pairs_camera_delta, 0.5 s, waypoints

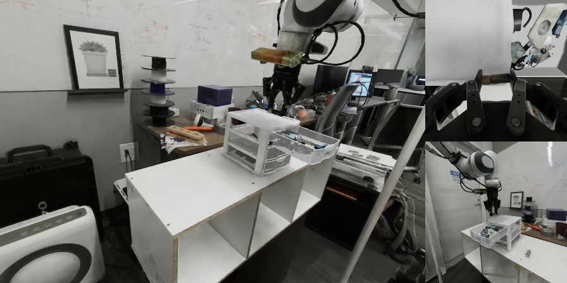R 200 -97 647, -12 91 39, 60 38 -71, 47. Camera 359, 8 -92 -38

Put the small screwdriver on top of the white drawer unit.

position x=-14 y=+18 z=+33 rotation rx=-1.0 ry=+1.1 rz=-1.4 grip=-40
